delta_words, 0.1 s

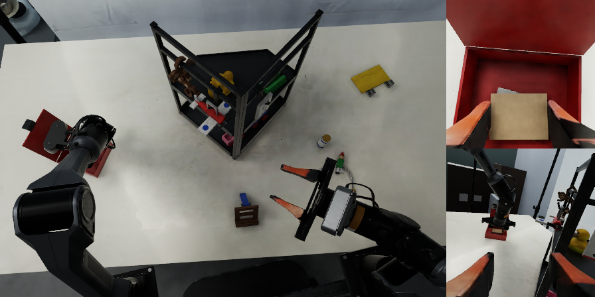R 109 609 128, -90 7 42, 40 -20 89, 55. L -395 847 271, -48 87 12, 25 0 97, 52. Camera 874, -1 95 31, 100 1 0

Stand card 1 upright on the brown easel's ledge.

R right 0 tipaway 0 open 1 L right 21 up 33 near 4 tipaway 2 cw 2 tipright 4 close 7
